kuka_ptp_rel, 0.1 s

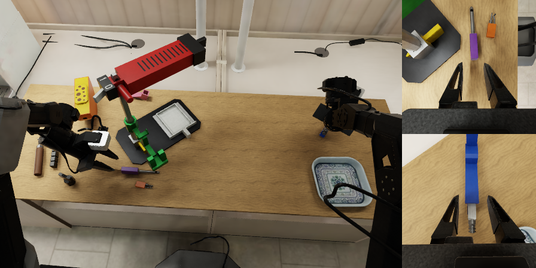R joints 3 140 -94 14 -23 28, 535 -372 102, 52 -35 -78, -56 -83 0, 42. L joints 6 136 -78 41 -40 99, 351 269 88, 0 -62 -79, -100 0 0, 31. Camera 40 -6 774, 53 4 -85, 7 -100 0

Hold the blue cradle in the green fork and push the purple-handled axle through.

R: GRIP(42.5)
L: PTP_REL {A1 -0.03, A2 0.03, A3 0.05, A4 -0.11, A5 0.00, A6 0.01}
L: GRIP(31.7)
